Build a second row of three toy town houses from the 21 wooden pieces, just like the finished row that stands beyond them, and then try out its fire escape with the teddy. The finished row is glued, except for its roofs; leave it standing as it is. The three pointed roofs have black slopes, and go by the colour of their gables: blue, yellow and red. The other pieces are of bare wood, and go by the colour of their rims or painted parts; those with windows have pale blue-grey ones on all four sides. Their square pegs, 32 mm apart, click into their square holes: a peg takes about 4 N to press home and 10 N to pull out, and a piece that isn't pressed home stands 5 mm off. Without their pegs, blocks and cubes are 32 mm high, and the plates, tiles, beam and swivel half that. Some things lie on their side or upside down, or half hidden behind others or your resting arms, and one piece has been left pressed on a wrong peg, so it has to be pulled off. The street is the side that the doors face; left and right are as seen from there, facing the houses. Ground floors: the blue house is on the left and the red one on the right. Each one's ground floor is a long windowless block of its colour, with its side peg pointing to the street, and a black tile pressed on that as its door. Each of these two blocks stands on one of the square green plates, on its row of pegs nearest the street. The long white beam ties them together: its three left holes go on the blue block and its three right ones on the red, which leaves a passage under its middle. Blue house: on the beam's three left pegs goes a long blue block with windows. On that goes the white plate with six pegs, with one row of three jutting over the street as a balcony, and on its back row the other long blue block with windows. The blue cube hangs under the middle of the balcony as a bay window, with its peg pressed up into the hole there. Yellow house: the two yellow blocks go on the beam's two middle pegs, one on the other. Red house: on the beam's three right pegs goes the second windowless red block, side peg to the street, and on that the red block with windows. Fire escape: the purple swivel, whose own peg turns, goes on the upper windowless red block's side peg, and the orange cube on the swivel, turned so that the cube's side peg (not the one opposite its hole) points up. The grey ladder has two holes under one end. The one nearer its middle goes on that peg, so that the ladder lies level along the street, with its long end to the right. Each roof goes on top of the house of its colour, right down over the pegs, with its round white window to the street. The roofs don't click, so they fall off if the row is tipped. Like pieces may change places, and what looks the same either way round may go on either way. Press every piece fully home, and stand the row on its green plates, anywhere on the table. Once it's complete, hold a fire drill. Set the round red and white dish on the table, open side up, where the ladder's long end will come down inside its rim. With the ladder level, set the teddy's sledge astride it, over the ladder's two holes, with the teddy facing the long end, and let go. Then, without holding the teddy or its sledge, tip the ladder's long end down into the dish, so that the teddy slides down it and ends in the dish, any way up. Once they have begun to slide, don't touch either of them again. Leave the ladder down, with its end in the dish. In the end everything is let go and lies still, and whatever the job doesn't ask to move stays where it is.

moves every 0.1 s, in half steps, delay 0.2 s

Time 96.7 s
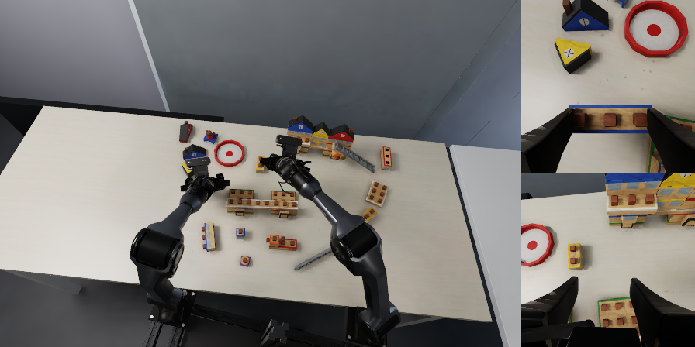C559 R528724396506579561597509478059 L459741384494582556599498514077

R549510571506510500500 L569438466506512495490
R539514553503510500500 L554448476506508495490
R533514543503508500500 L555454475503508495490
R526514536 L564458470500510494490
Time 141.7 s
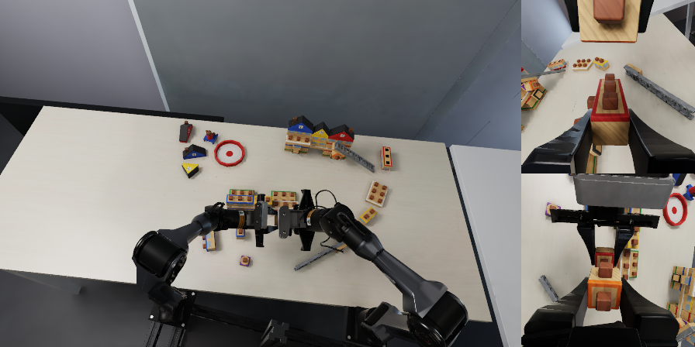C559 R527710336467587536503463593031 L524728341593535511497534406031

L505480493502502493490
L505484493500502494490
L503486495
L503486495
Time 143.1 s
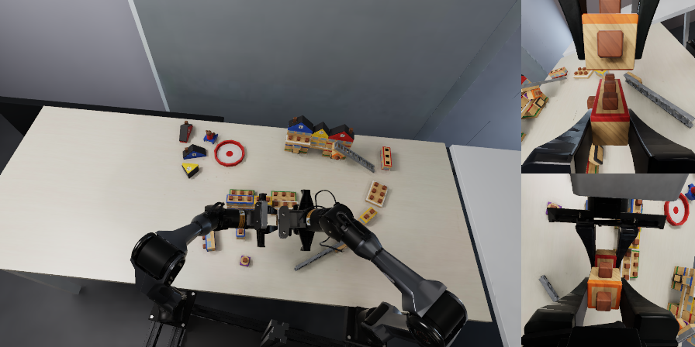C559 R527710336467587536503463593031 L525725341594532509497536407031

R537480457501516510490 L478474538545498506490
R538474456501518513490 L481484533537498505490
R525476456496526517490 L479484534538498507490
R517488456489532518490 L476482540542496508490
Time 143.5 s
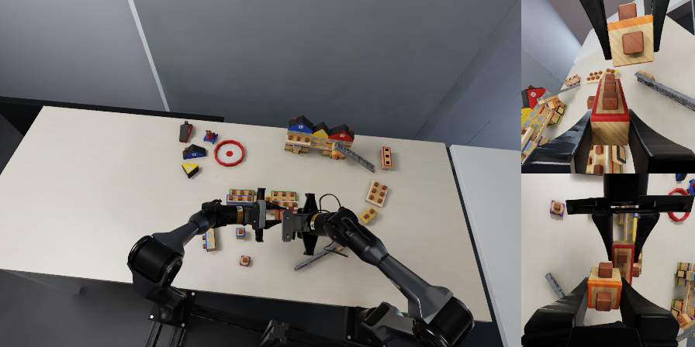C559 R531709331466587537509464593031 L523720345595529515497555416031

R507500457481540517490 L473476545547496511490
R498508459478540517490 L473476545550496512490
R489514464475540514490 L472478546550496514490
R486518467474540513490 L470478545551496516490
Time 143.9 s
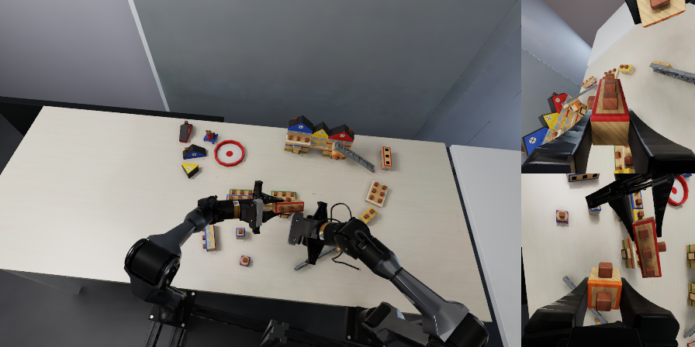C559 R533709325466587536531474592031 L520715351594526522496572431031

R482520471474540510490 L470478545550496517490
R479526473471540507490 L470478545550496517490
R476532476471540504490 L472478546550496517490
R474532480472540501490 L472478546550494517490
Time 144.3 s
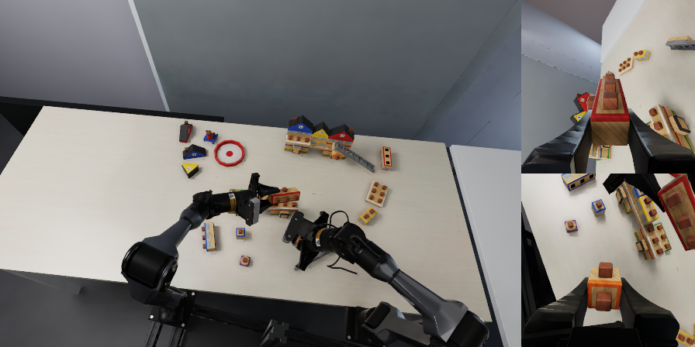C559 R530712320468590530552490585031 L517710357592525529492587452031

R470530484473542500490 L472478546548494519490
R467528487473542500490 L469478546548494521490
R465528488476542500490 L470476548548494521490
R465530488476542497490 L469476546548494521490
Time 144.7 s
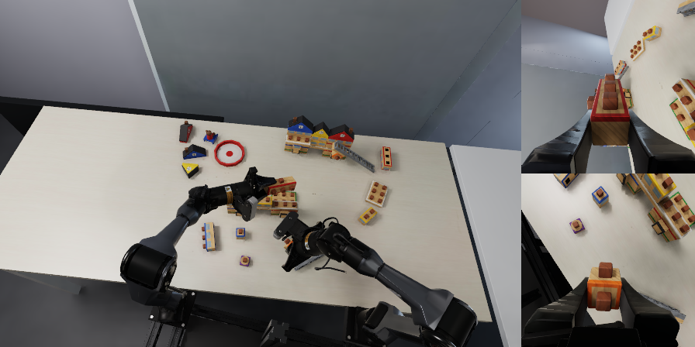C559 R527718317473594522568502573031 L514706363591523536487595473031

R461532489478544496490 L469476546547494523490
R459532490479544494490 L467478548547494523490
R458534492481544493490 L469478549545492524490
R458536492482544492490 L469478549547492526490
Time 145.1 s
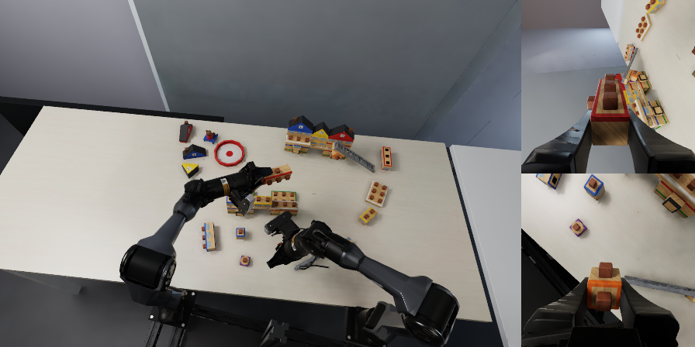C559 R521724315480597515584509554031 L511700369589520542479598498031

R456538496484544490490 L469480549547492526490
R455540497484544490490 L467482550545492527490
R453542501486546491490 L468484552542492527490
R450546501488546489490 L468488552539492527490
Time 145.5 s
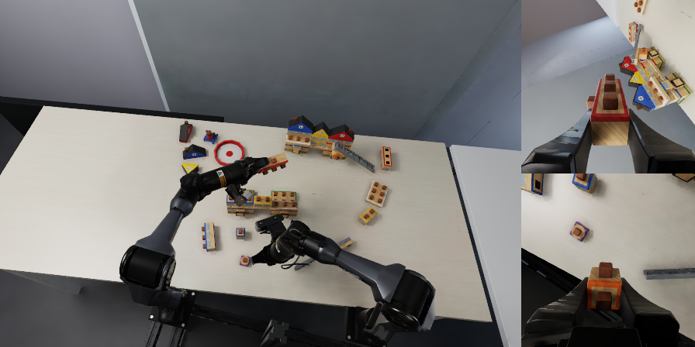C559 R513733314488599507596510527031 L507693376586516549468591525031

R445550504489546488490 L475500541526492520490
R442554506489546488490 L481510527515492514490
R444552512494538490490 L486516520505494509490
R454544514496530493490 L488518516501494507490
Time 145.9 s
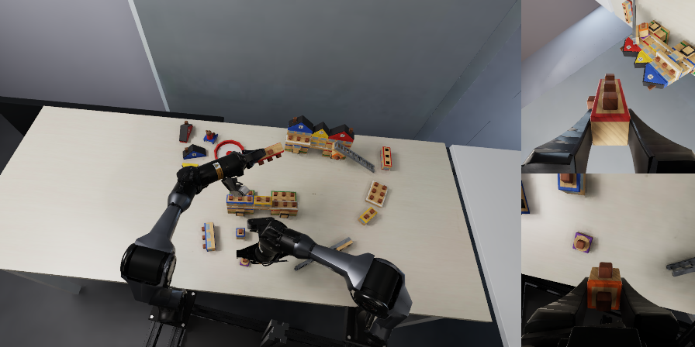C559 R504742314495600502600505500031 L504689380584515552460583540031

R461534513498522494490 L488516516500494506490
R468524512500516494490 L488516516500494506490
R473518508502512496490 L491514514500494506490
R484508503502506496490 L494510508
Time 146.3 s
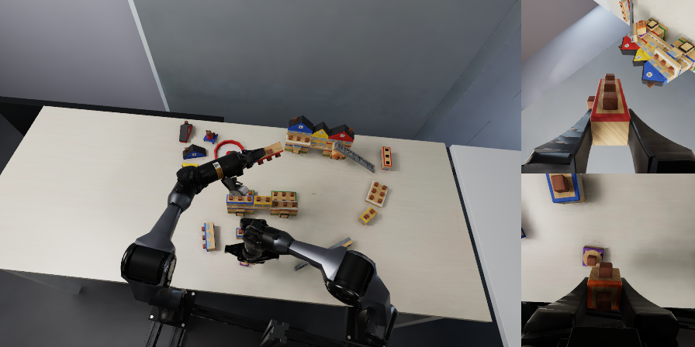C559 R497750317498600499599501485031 L504690381583515553459582540031

R490508504 L496506504
R493508504
R491510505501500499490
R490510504
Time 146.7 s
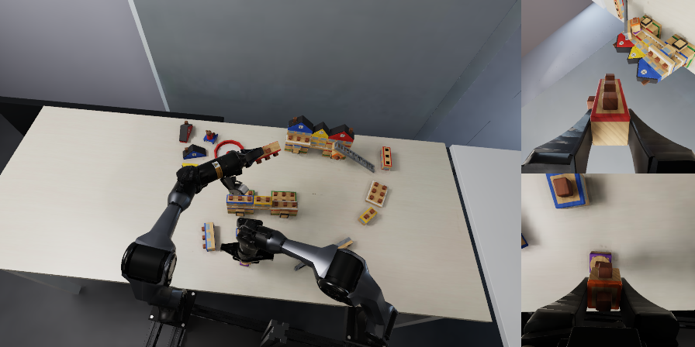C559 R495752317500600499598500481031 L503691382582517555457581539031

R488510505
R487508506
R487504506
R488500505
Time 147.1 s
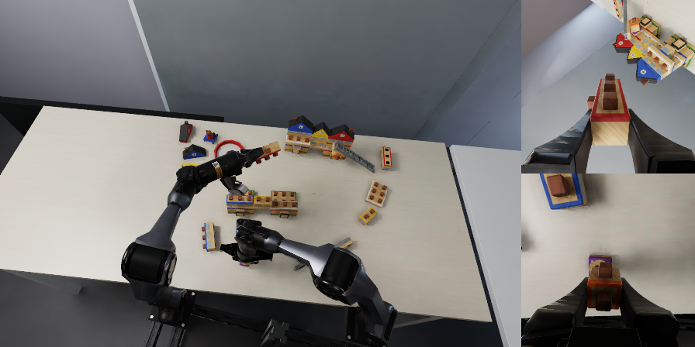C559 R495755318501600498598498481031 L503691382582517555456581539031

R490496504
R490494504
R491494502
R491494502
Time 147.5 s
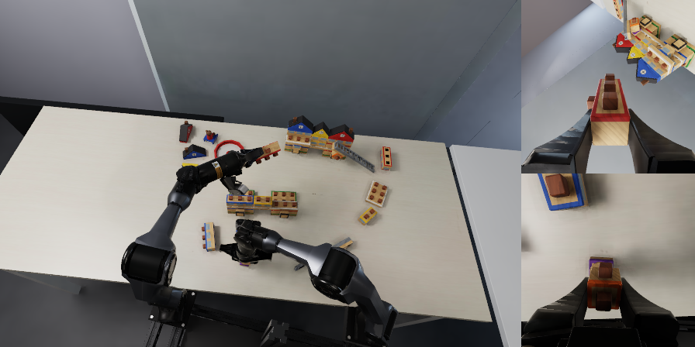C559 R495756318502600498598498481031 L503691382582517555456581539031

R494494502
R494494502
R497496503
hold
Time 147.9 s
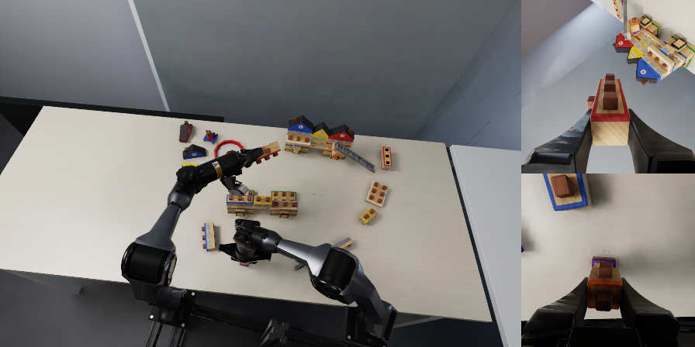C559 R494755318501600499598499481031 L503691382582517555456581539031

hold
hold
R500502500501504501490
R499504499503506503490
R501510499503506503490
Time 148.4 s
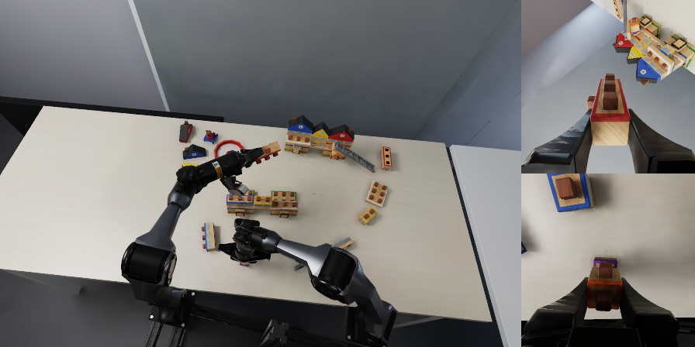C559 R493755318500600499598499481031 L503691382582517555456581539031

R503514497
R503508497
R504506496
R504506496
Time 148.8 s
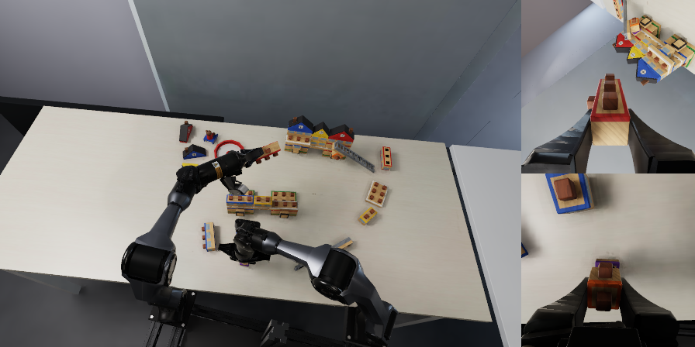C559 R493756318499600501598501479031 L503691382582517555456581539031

R504506496
R503506497
R506508498
R504506499
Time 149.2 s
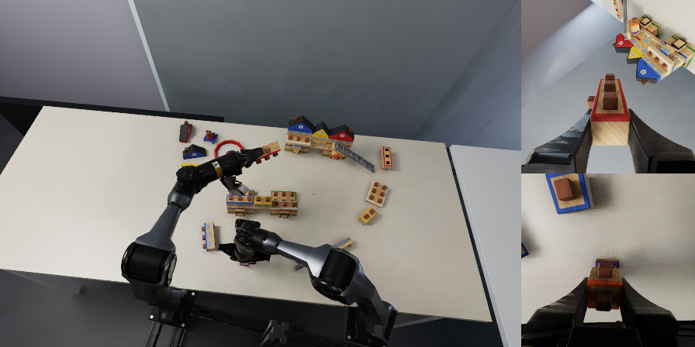C559 R493756318499600501598502479031 L503691382582517555456581539031

R503506497
R503506497
R503506497
R504506499
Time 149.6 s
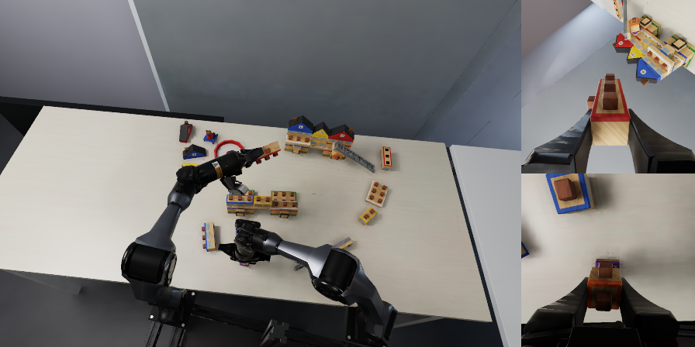C559 R493756318498600501598502479031 L503691382582517555456581539031

R504506499
R503504497
R503504497
R503504497
R503504497
R501504499
R501504499
R501504499
R501504499
R501504499
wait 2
R504502499499498499490
R507502496499496499490
R504504496
R504504496
R504502496
R504502496
R504502496
R506502498
R504502496
R504502496
R504502496
R506504498
R504502496
R504502496
R504502496
R506502495
R509502492
R509502495
R509502495
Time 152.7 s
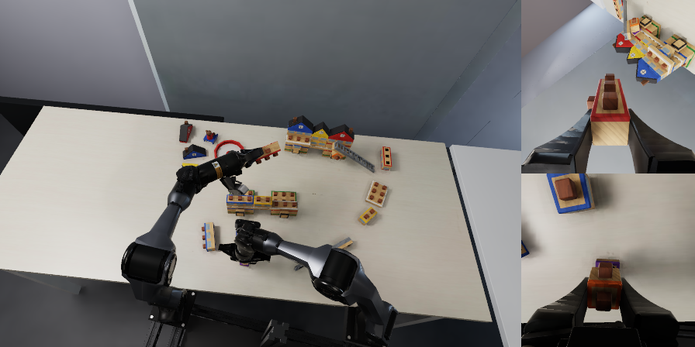C559 R493756318498600502598502479031 L503691382582517555456581539031

R507502496
R506502495
R506502495
R506502495
R506502495
R506502495
R507502496
R507502496
R506502495
R506502495
R506502495
R507502493499496499490
R510502491
R509502492
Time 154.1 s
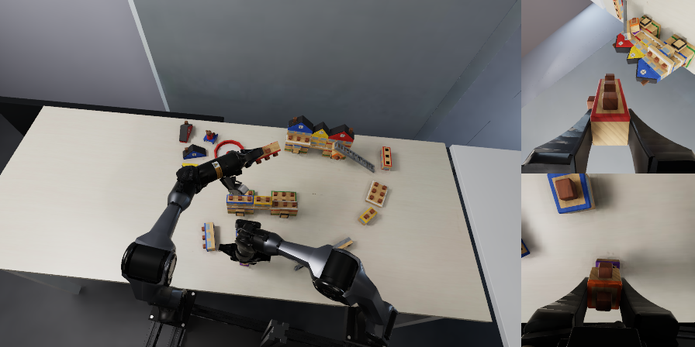C559 R493756318497600502598503479031 L503691382582517555456581539031

R506502495
R494488502
R493488504
R493488504
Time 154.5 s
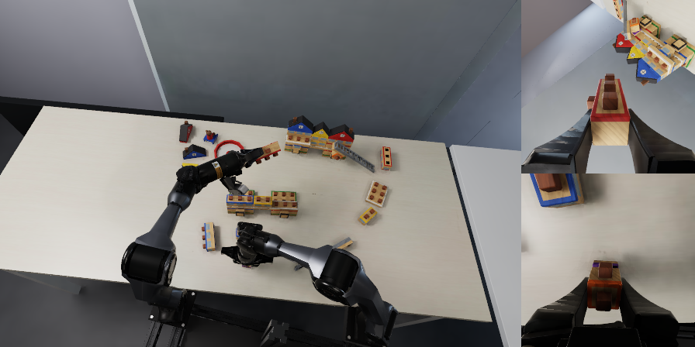C559 R495758317500600501598500481031 L503691382582517555456581539031

R493488504
R493488504
R494488502
R494490502
R494490502
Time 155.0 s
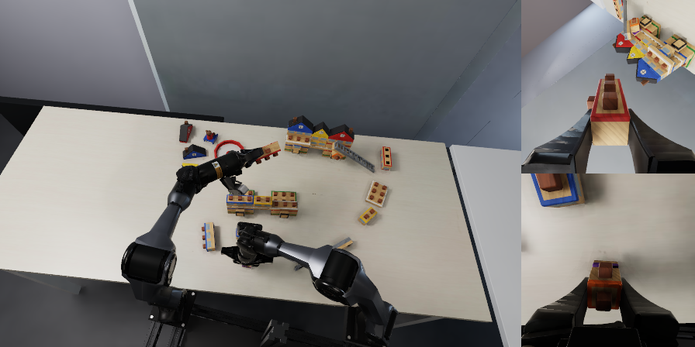C559 R495758317500600501598501481031 L503691382582517555456581539031

R494492502
R494492502
R497494503
R497494503
R497496503
R497496503
R497496503
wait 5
R500504500
R500510500
R507526496497500497490
R516542491495500491490
R522554489494500487490
R529560485491502484490
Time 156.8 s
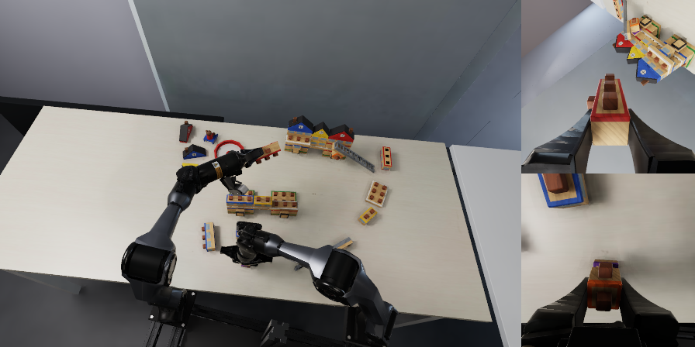C559 R495758317499600501598501481031 L503691382582517555456581539031

R528556486492502485490
R525550486494502487490
R525548486494500487490
R526548485491500487490
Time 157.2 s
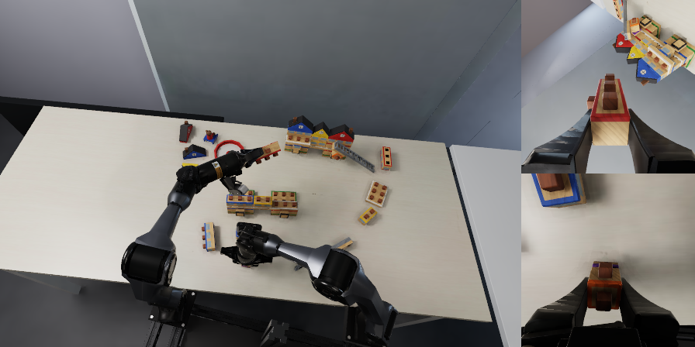C559 R495759317499600500598501481031 L503691382582517555456581539031

R512524492496500496490
R497498500501500501490
hold
hold
R501504499
R501504499
R501504499
R501504499
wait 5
R512480492501498501490
R523456487504494502490
R542438490508492503490
R551428495512488505490
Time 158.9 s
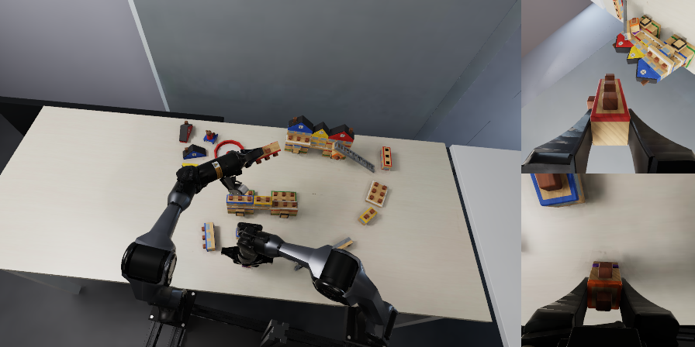C559 R497758316499600501598501481031 L503691382582517555456581539031

R561430499514488504490
R565432510517488504490
R567434515518490505490
R567434518519490507490
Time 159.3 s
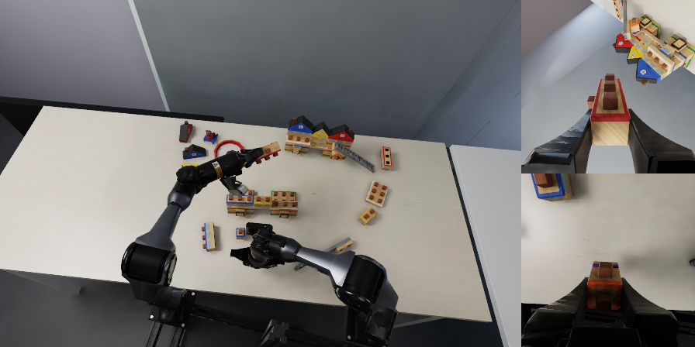C559 R504748314496600506599504486031 L503691382582517555456581539031

R568436520521490506490
R568436520522490507490
R568436520522492507490
R570436521525492507490 L521508487501508501490
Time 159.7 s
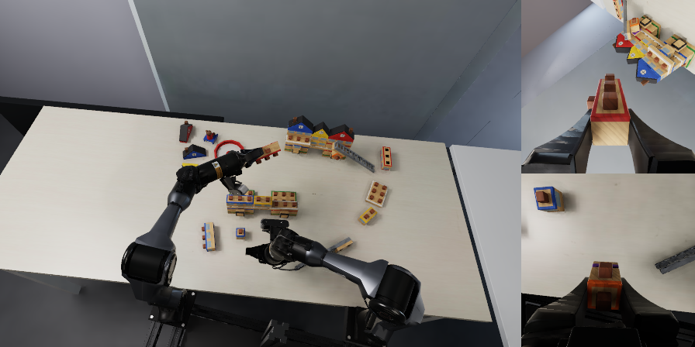C559 R515739315492599515599509492031 L503691382582517555456581539031

R570436521526494509490 L540516476504514504490
R568438523526494509490 L553522466504518507490
R568436523529496509490 L566528457505522509490
R569436524531498508490 L571530453507524507490
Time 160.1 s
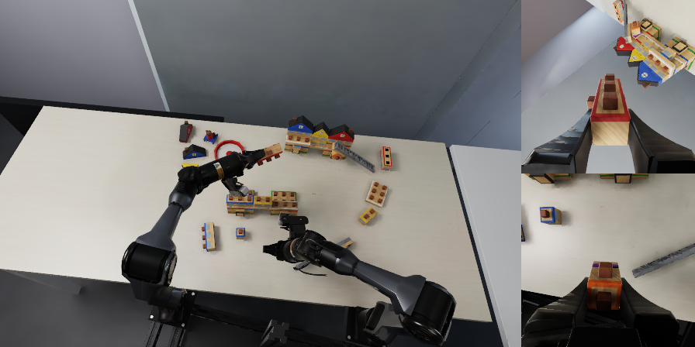C559 R527728318486595528599515497031 L506693380584518551457580542031

R569436524532498509490 L574532454508526509490
R569438524534500508490 L574532454509526508490
R568438523534500508490 L575530452508526506490
R567440521532502506490 L574526454510526505490
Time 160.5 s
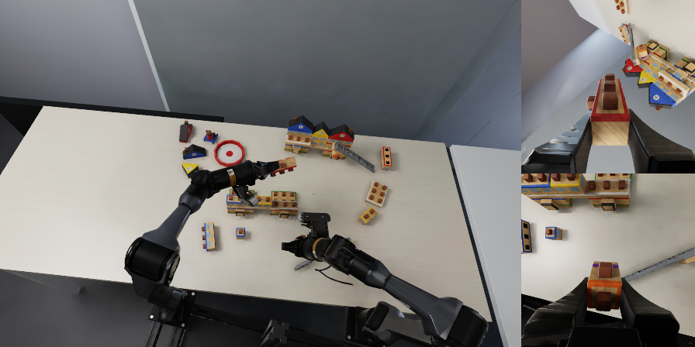C559 R537720320481590540598520500031 L516697373589521541459576550031

R567438521532504503490 L574524454510526505490
R567438521534506502490 L577522454511526504490
R565440522534506502490 L575518455513526502490
R565440522534508499490 L577518454513526502490
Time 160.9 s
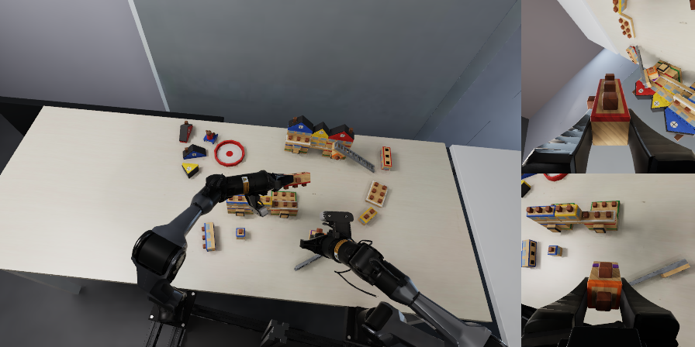C559 R547711323478581554597524502031 L528704366593524529463572558031

R567440521533510498490 L577518454514526501490
R565442520531510496490 L574518454513524499490
R556450518527510497490 L575518452513524499490
R547456514523508496490 L575518452514524498490
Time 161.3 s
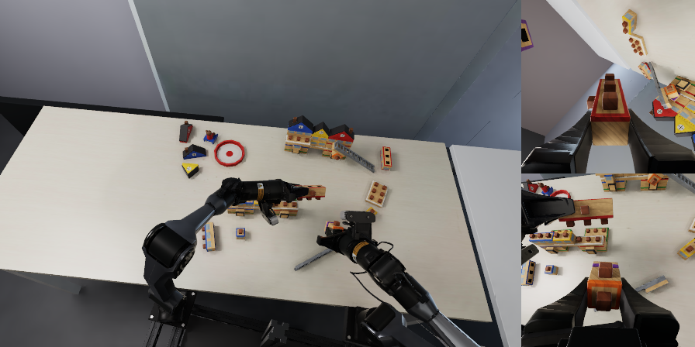C559 R559702326481569570597525501031 L541709357595526515471567568031

R538462512520508496490 L572514455514524498490
R523494514517504498490 L559510464511520498490
R512520516515502502490 L546506473510514496490
R503534516512502505490 L534502478507512496490
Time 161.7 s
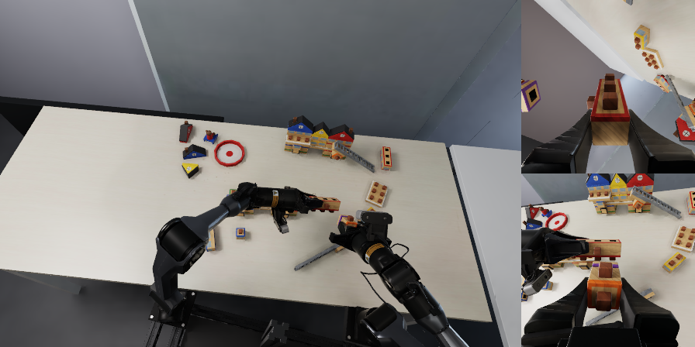C559 R565698328485561577597524500031 L552714351596526504480563575031

R502528514511502506490 L529500482507508496490
R502510511510500505490 L521494487504506496490
R500502516505500503490 L516492491503504497490
R499498517 L510490496
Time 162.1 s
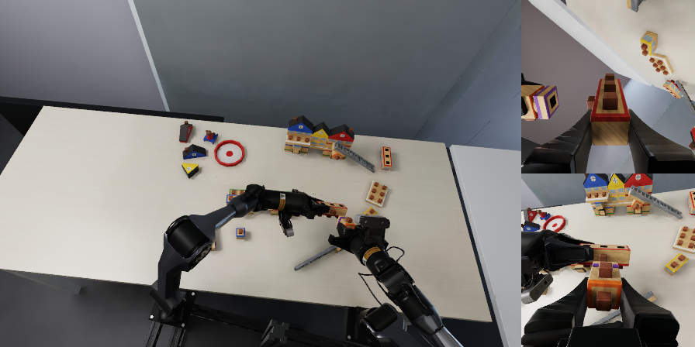C559 R565705329484559579596526500031 L555715348597526501483561578031

R497502518500502500490 L507490496
R497508518 L507492496
R499508520 L507492496
R500506518499502499490 L506494495
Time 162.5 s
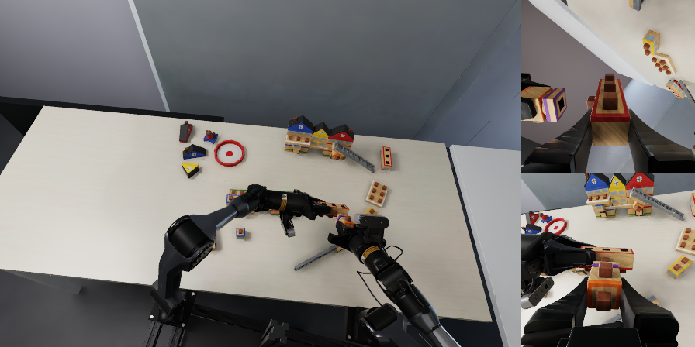C559 R565706331483558580596528501031 L556715348597525500484560578031

R500506518 L504498496
R502502514
R501498510
R501496507
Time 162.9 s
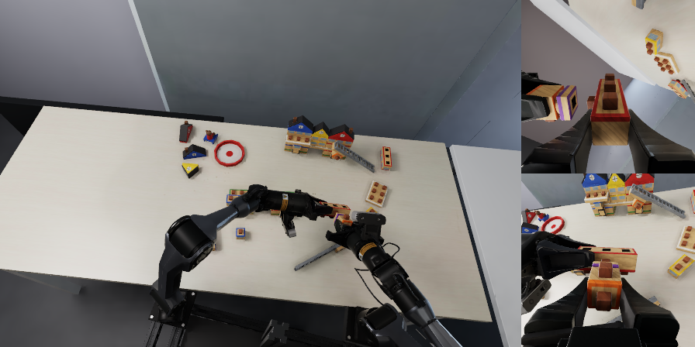C559 R564708333484559579596527499031 L557714347597525500485560578031

R501496507
R500496506
R500496506
R501496504
R501494504
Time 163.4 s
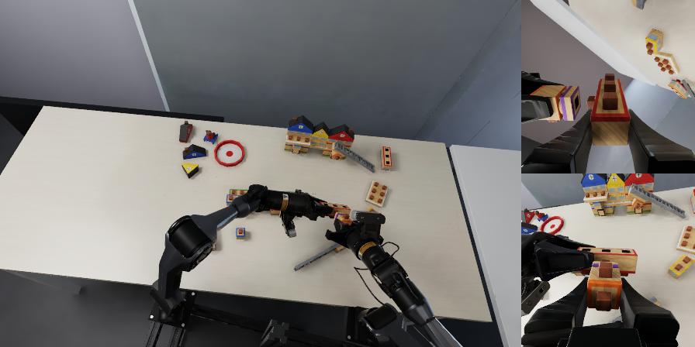C559 R564708333484559579596527499031 L557714347597525500485560578031

R501494504
R500494503
R499494501
hold
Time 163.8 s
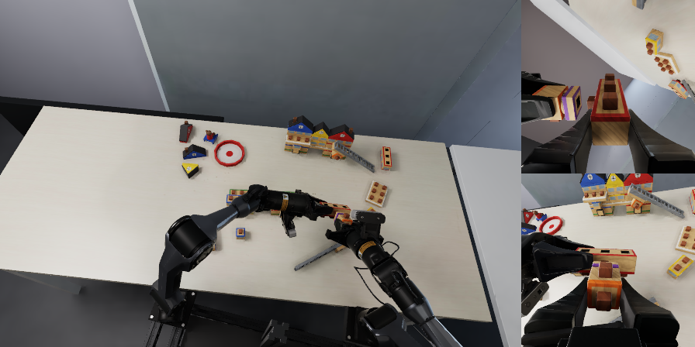C559 R565708334485559579596527499031 L557714347597525500485560578031

hold
hold
hold
R499506501499500499490
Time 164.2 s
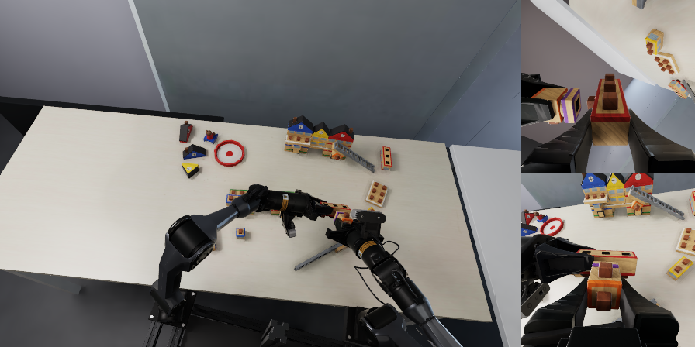C559 R565707334484559579596527499031 L557714347597525500485560578031

R498510504
R497512505
R497514505
R497516508
R498520510
R499518508
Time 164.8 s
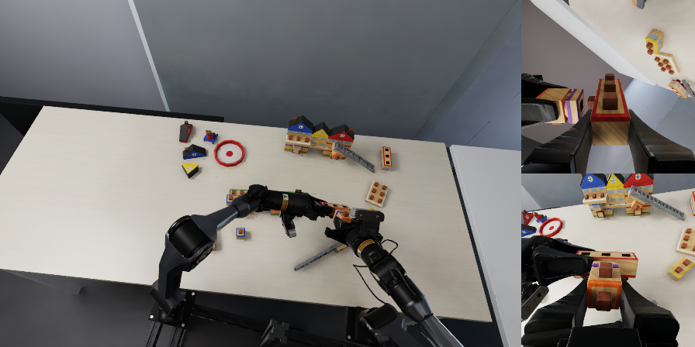C559 R564708335485559580596527499031 L557714347597525500485560578031

R498514504
R501510501
R503510500
R503510497
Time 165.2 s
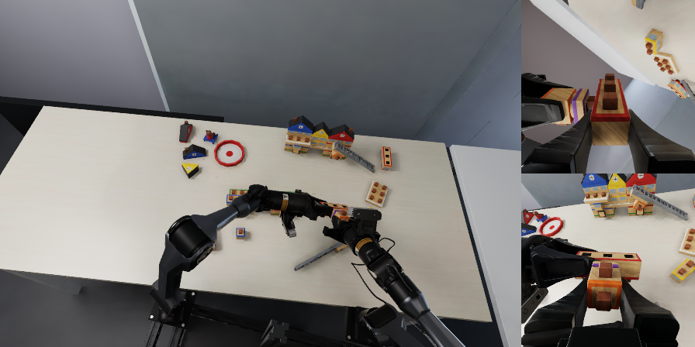C559 R563709337484559579596527500031 L557714348597525500484560578031

R503510497
R503508497
R503508497 L499496499
R501506499 L499496499
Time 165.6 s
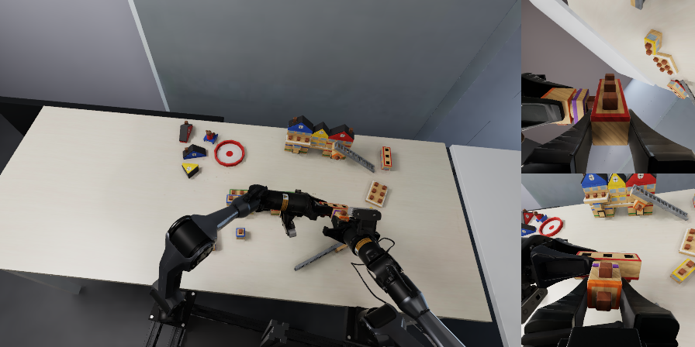C559 R563710337484558580596526500031 L557715348597525500484560578031

R501504499 L499496499
L499496499
L499496499
L500496497
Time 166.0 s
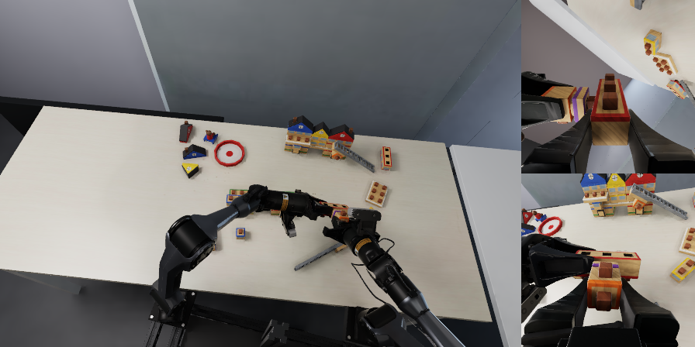C559 R564710337484559579596526499031 L557715348597525500484560578031

L500496497
R503504503 L500496497
R504508504499500499490 L500496497
R504506504 L500496497
R503504503
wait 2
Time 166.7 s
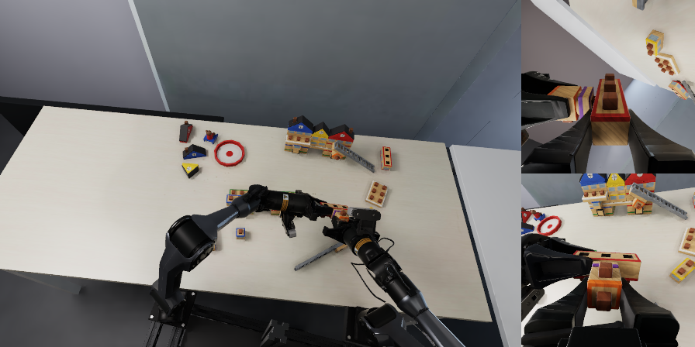C559 R564711337485559579597526500031 L557715347597525499485560578031

R503504503
R501504504
R501512507497502497490 L506476476502508493490
R502520509495502497490 L512454450501518486490
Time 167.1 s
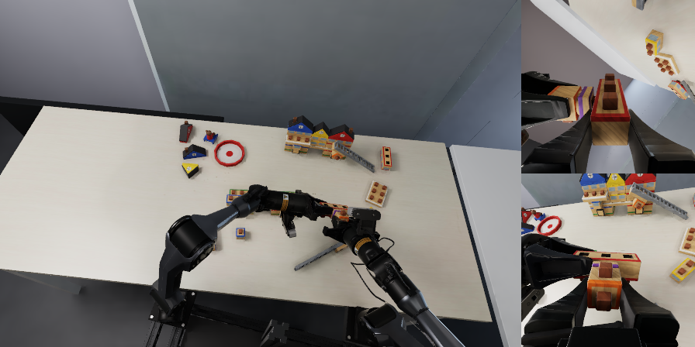C559 R564711337485559579597526500031 L557715348597525500484560578031

R504526504492502497490 L514434426500526479490
R504522502495502497490 L513436427500526482490
R506520500495502497490 L513440430500524482490
R506520500495502497490 L513440430497524481490
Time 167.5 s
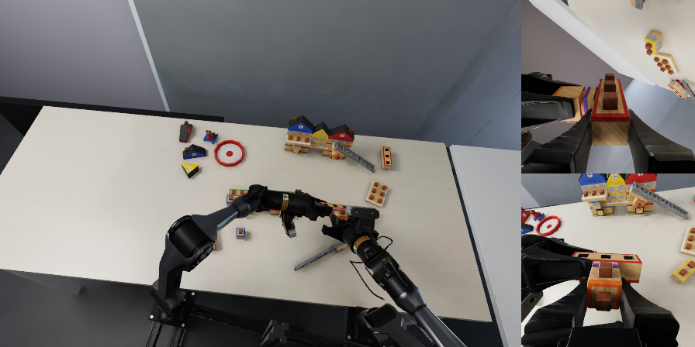C559 R563712338485559579597526499031 L557715348597525500485560579031

R506520498493502495490 L513440430497524481490
R506520498493502495490 L513440430497524481490
R506520498493502495490 L513440430497526481490
R506520498493502495490 L514442431497524481490
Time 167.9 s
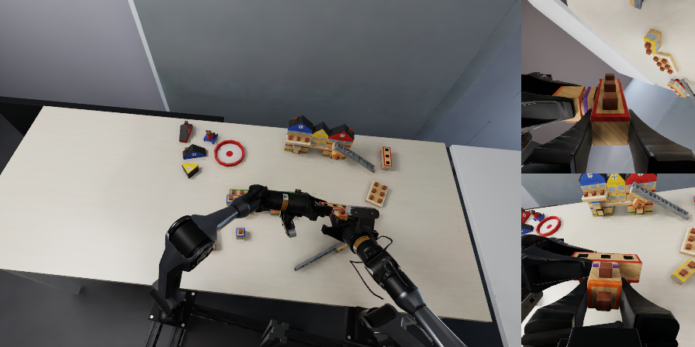C559 R563712339485559579597526499031 L557715348597525500484559579031

R506520498493502495490 L514442431497524481490
R506520498493500495490 L514442431497524481490
R506520498493500495490 L514442431497524481490
R507520499493502495490 L514444431497524481490
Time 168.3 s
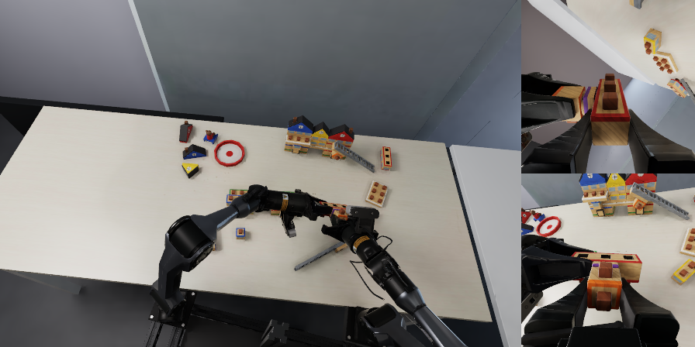C559 R563712339485559579597526499031 L557715348597525500484559579031

R507520499493502498490 L514442431497524481490
R506520498493502498490 L514442431497524481490
R506520498495502497490 L514442431497526481490
R506520498493502495490 L514444431497526481490
